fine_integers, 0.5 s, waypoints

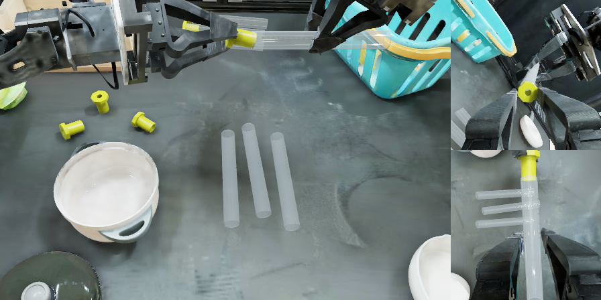R 76 -98 187, 0 49 -87, 100 2 1, 18. L 71 -4 188, 31 -95 -3, -49 -19 85, 21. Camera -266 1 426, 62 -2 -78, 0 -100 2
7560,-9803,18717,-19163,-19514,-5100,1826,7098,-363,18788,16333,-1969,6691,2145

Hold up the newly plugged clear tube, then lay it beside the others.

7579,-9731,18716,-19268,-19422,-5141,0,7116,-728,18627,16088,-1883,6707,0
